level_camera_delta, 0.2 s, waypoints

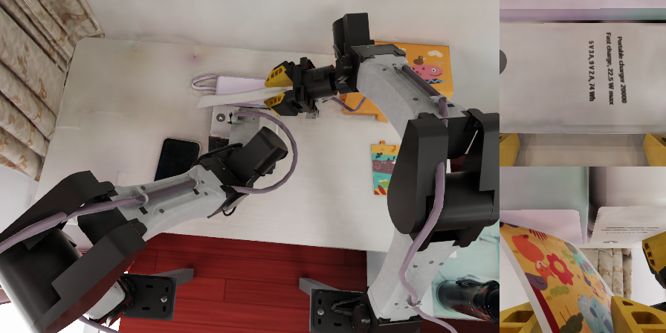R 43 608 319, -86 51 7, -8 1 -100, 36. L -13 681 233, 5 77 64, 100 1 -8, 86. Camera 698, 0 97 26, 100 0 0

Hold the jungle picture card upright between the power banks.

R501509499497500498501 L502497505501501498501
